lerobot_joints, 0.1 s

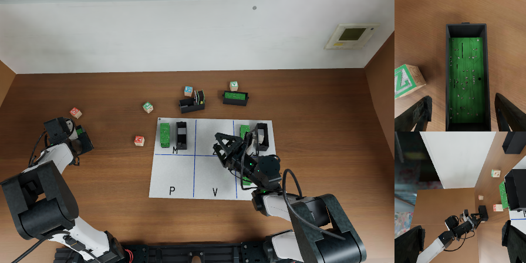R joints 13 84 14 71 -33 90, 319 -80 179, 69 72 -1, -1 0 -100, 79. L joints 24 104 57 -11 -1 -1, 386 423 42, 46 23 -86, 44 -90 0, 62. Camera -6 -3 899, 45 -2 -89, -3 -100 0
{"right_j1.pos": 13.1, "right_j2.pos": 84.3, "right_j3.pos": 13.8, "right_j4.pos": 70.5, "right_j5.pos": -32.7, "right_j6.pos": 90.2, "right_grip.pos": 83, "left_j1.pos": 24.4, "left_j2.pos": 104.4, "left_j3.pos": 57.3, "left_j4.pos": -11.2, "left_j5.pos": -1.3, "left_j6.pos": -0.7, "left_grip.pos": 64}

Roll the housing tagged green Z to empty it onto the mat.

{"right_j1.pos": 13.1, "right_j2.pos": 84.3, "right_j3.pos": 13.8, "right_j4.pos": 70.5, "right_j5.pos": -32.7, "right_j6.pos": 90.2, "right_grip.pos": 83, "left_j1.pos": 24.0, "left_j2.pos": 108.1, "left_j3.pos": 58.5, "left_j4.pos": -9.8, "left_j5.pos": -2.0, "left_j6.pos": -1.5, "left_grip.pos": 65}
